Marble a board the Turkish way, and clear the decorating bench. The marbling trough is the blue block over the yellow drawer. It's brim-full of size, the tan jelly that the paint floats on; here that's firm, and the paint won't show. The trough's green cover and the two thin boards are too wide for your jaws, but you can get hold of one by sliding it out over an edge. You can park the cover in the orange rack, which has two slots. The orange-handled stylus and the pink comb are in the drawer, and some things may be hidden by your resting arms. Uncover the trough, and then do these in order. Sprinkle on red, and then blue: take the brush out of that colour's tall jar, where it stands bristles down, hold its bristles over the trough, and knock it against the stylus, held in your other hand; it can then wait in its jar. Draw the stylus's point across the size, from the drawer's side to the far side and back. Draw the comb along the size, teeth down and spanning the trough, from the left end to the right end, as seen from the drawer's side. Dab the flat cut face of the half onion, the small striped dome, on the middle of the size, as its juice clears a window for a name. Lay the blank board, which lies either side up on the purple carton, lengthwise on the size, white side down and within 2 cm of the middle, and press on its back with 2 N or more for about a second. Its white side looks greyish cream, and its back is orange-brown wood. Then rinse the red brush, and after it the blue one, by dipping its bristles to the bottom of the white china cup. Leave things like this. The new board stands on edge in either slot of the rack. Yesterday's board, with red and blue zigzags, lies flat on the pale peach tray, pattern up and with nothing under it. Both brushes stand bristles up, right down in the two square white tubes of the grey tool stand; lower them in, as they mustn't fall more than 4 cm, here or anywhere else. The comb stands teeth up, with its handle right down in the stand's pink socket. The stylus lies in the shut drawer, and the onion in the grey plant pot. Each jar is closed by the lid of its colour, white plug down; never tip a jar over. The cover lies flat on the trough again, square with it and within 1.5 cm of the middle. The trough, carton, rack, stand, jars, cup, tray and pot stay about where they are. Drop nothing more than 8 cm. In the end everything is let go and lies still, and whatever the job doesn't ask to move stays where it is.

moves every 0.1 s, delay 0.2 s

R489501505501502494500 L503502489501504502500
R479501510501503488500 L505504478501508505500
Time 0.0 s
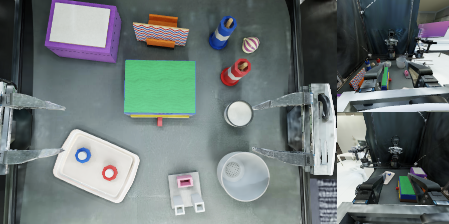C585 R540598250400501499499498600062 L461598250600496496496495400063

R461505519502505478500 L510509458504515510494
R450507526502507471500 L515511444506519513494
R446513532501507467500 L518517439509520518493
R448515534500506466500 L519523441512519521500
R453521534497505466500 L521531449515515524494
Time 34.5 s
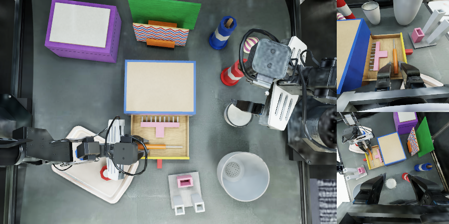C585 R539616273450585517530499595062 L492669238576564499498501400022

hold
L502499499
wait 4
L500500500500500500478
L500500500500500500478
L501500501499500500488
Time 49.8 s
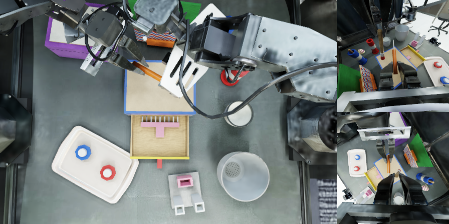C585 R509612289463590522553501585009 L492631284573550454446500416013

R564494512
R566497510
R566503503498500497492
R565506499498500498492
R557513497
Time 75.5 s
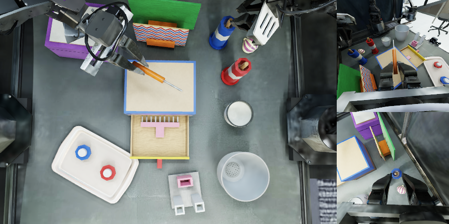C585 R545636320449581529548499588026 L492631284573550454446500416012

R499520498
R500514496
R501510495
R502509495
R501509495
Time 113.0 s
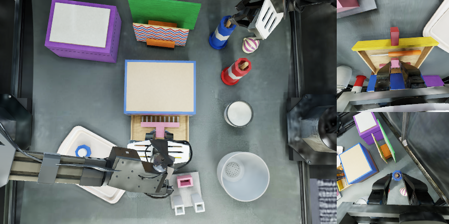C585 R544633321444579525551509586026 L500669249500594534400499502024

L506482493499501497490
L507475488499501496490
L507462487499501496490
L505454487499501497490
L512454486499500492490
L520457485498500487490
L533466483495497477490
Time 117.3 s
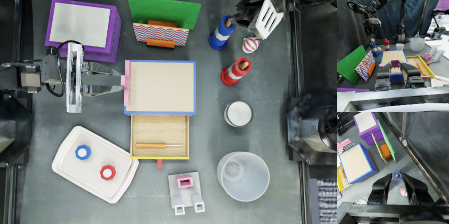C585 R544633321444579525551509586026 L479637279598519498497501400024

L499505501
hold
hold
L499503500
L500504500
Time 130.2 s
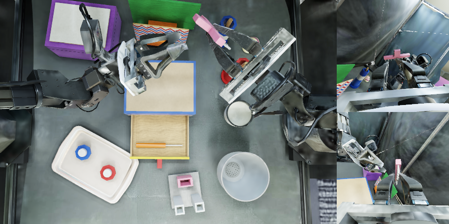C585 R523597295422497562554449566011 L511604292585465539507434425040

R499472495487484493491 L498502498
R498480494489487493491 L499502499
R498486491489487493491 L500502498
R497487488487485493491
R497488482483482490491
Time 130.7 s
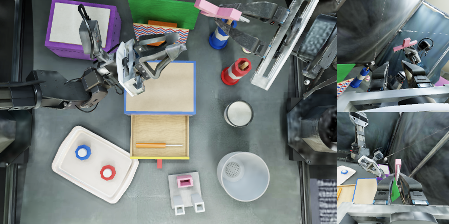C585 R523584294410516541532460586011 L511605292585465539507434425040

R497491477480480486491
R496500470480479481491
R497507467481479477491
R498513464482480475491
R498516463483481474491
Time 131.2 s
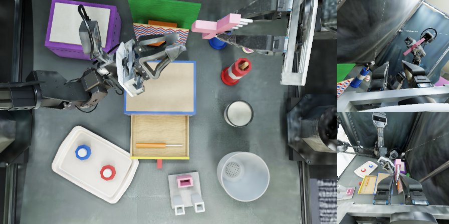C585 R522581285409541508501481598010 L511605292585465539507434425040

R498518462485482472491
R498519458487482470491
R498520456490484468491
R499519457493486467491
R499520457497489466491
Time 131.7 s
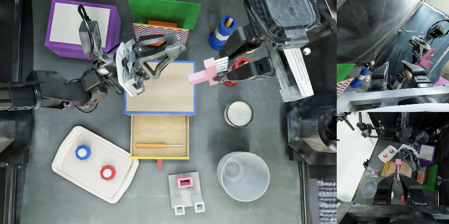C585 R520588270436573474474512596010 L511605292585465539507434425040

R500521457501491466491
R500524456505493466491
R501527455508494466491
R501534454511496468491
R502538454513497469491
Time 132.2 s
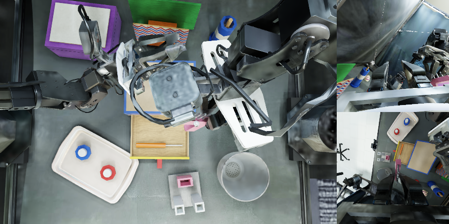C585 R519601250490595469476528593010 L511605292585465539507434425040

R502543454515498473491
R503546456515498476491
R502549458514499480491
R501549460513499483491
R501550462513499486491
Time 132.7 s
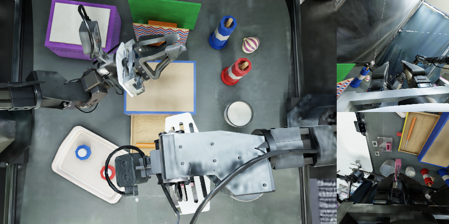C585 R518619233528595487486517597010 L511605292585465539507434425040

R502550462512499487491
R502547467510500490491
R502542472508500492491
R501528483504499496491
R501516491
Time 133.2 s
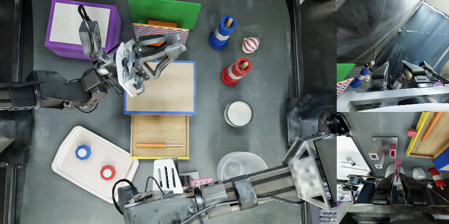C585 R518644217548588503489502599010 L511605292585465539507434425040

R500504497
R501499498
R502496498
R502495498
R502495498
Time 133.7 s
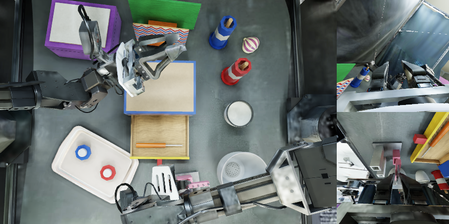C585 R518651214550586506489500599011 L511605292585465539507434425040

R502495499
R502495499
R502495498
R502495499
R501496499
R501498500
R500497500
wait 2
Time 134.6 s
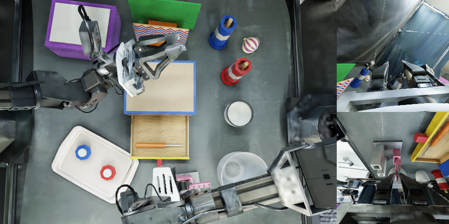C585 R518650214550586506489499599011 L511605292585465539507434425040

hold
R498501500
R498504500
R497505499
R497507500499501500491
R497507499
R497506500
R498506501
R499506501
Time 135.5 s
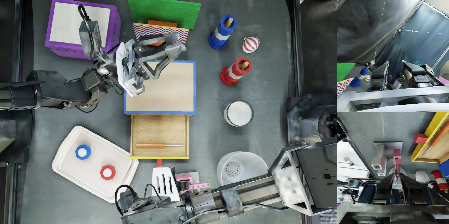C585 R518650213549587506489500599011 L511605292585465539507434425040

R498506501
R498506501
R499505501
R499503501
R499503500
R499503501
R499504500
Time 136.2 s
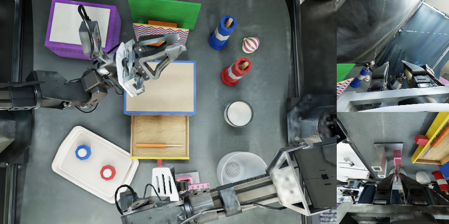C585 R518652213550587505489500599011 L511605292585465539507434425040

R500505501
R501505501
R501504500
R502507501
R503507501
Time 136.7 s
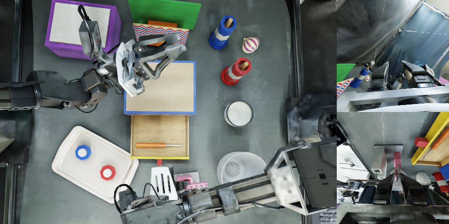C585 R517653213548587505489500599011 L511605292585465539507434425040

R503509501
R500500500500500500491
R500500500
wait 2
R501499500
R501498500
R502492500
R503487501501499498491
R503484501
R503484500
R502493500
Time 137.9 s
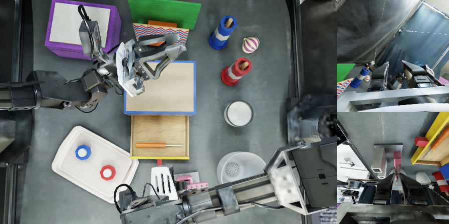C585 R517652213550587505489500599011 L511605292585465539507434425040

R502498500
R501501500
R502501500
R502499500
R501498500
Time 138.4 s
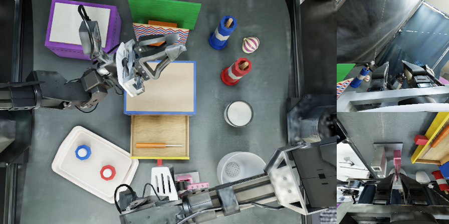C585 R517652213550586505489500599011 L511605292585465539507434425040

R502496500
R502497501
R502497500
R502497500
R501497501
R501497500
R501497500
R500497500
hold
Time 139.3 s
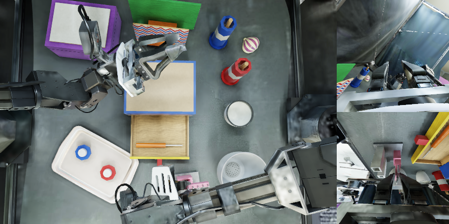C585 R518652214550586505489500599011 L511605292585465539507434425040

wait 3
R499501499
R499502499500500499491
R499503499
R498503499
R499504499
R499505499
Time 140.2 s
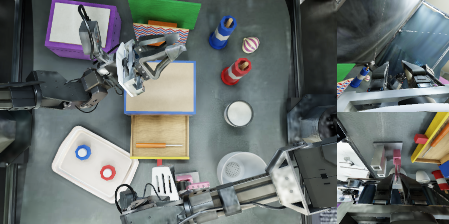C585 R518651214550586505489500599011 L511605292585465539507434425040

R499505500
R499506500
R500505500
R499504500
R500503500
hold
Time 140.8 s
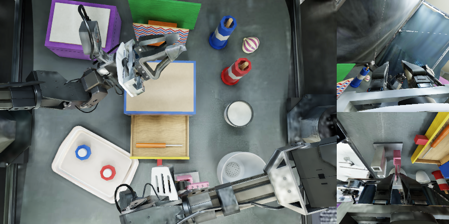C585 R517652214550586505489500599011 L511605292585465539507434425040

R500502500
R500503500
R500504500
R501505500
R501506500
R501506500
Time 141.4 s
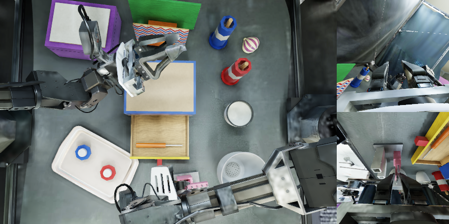C585 R517652213550586505489500599011 L511605292585465539507434425040

R502507501
R503508501
R503510501
R502512501
R501511501
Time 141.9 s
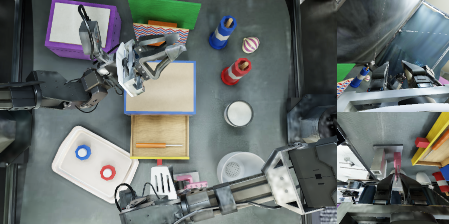C585 R517654213550586505489500599011 L511605292585465539507434425040

R502511500
R503510501
R502510501
R502510500
R503511500
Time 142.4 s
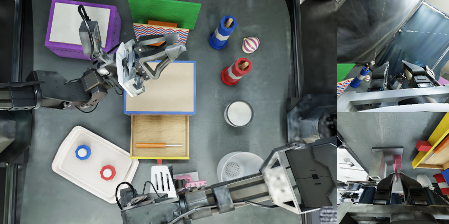C585 R517657213550586505490500599011 L511605292585465539507434425040

R502509501
R503508500
R503507500
R503506500
R503505501
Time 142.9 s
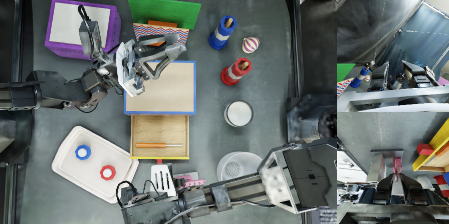C585 R517660213550586505490500599011 L511605292585465539507434425040

R503504500
R502504501
R503504500
R503504501
R500500500500500500491
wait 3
R501501501500500500519
R500501501500500500519
R501500501500500500515
hold
R499492500
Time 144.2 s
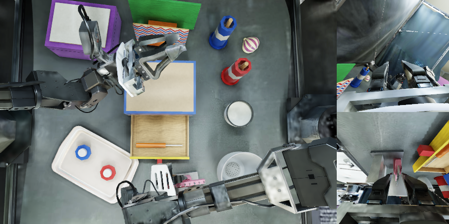C585 R517661213550587505490500599028 L511605292585465539507434425040

R496485500
R492472500
R490463499
R486462501499491502500
R483465505498483502500
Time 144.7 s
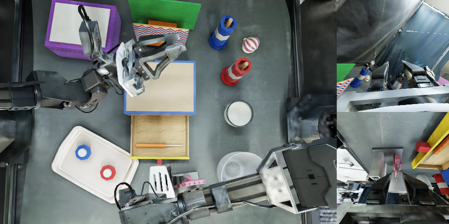C585 R516655213550586506489500599028 L511605292585465539507434425040

R480473508498473503492
R478479509498468503492
R478487507498465504489
R478494507498465504493
R477501507497464505492
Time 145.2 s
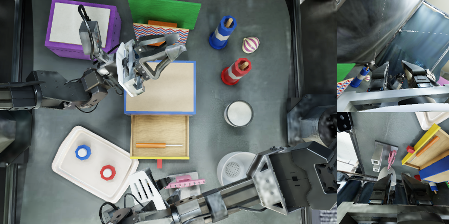C585 R507643217542588520451504587019 L511605292585465539507434425040

R476507509497465505494
R476515509497465505494
R476517509497465506500
R476522508496464506500
R476527507496464506500
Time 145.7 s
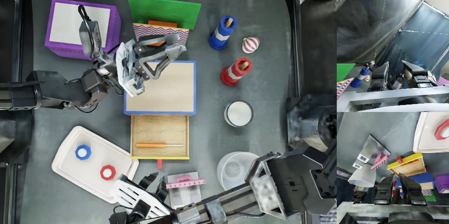C585 R497650222523591534412505547005 L511605292585465539507434425040

R478531507497468506500
R481533507497473505500
R487527509498484504500
R493521512499493503500
R496510523499498503500
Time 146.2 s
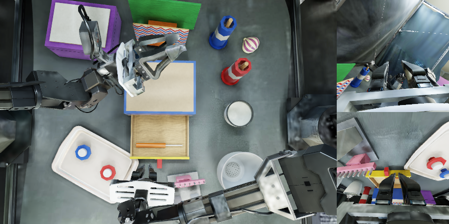C585 R489667225503594535400502503005 L511605292585465539507434425040

R498503533
R497494540
R497492547
R497492549
R497492548
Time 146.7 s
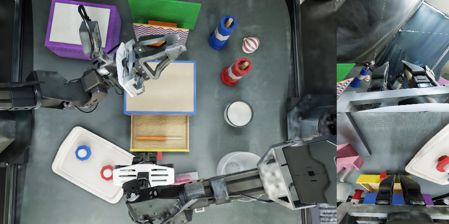C585 R489671234501594534400501500005 L511605292585465539507434425040

R498492545
R498492543
R498492536
R498491531
R498492523
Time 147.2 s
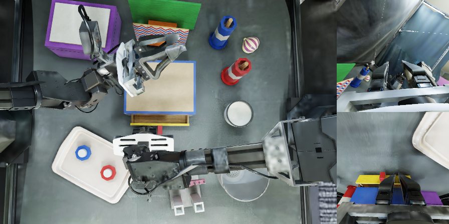C585 R489671253501594534400501501005 L511605292585465539507434425040

R498492518
R497491513
R498491512
R498483505
R497477498
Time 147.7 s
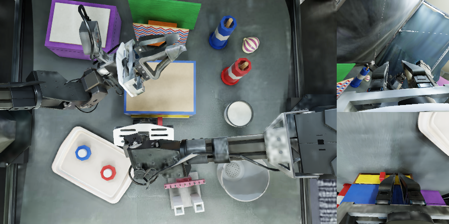C585 R489671257501594533400501500005 L511605292585465539507434425040

R497473493
R496473489
R495478490
R495484492
R496489496
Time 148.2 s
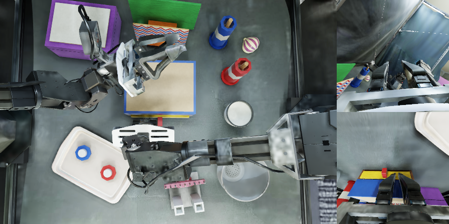C585 R490667256502594534400502502005 L511605292585465539507434425040

R495489497
R495489497
R496490497
R497491497
R498494498
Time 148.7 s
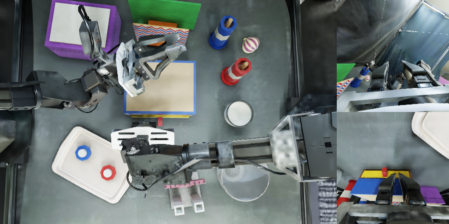C585 R489664255501594534400501502005 L511605292585465539507434425040

R499498499
hold
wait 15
R507497499
R513493499499502500500
R526488498499504500506
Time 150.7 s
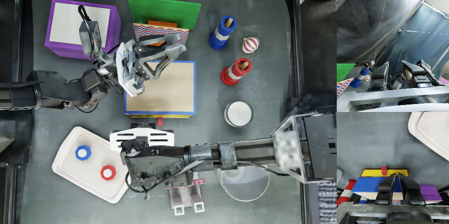C585 R489663254500594534400499501005 L511605292585465539507434425040

R536485497498505501506
R541483497498505501509
R542483497497505501506
R543486499497506501508
R543487499497507501505
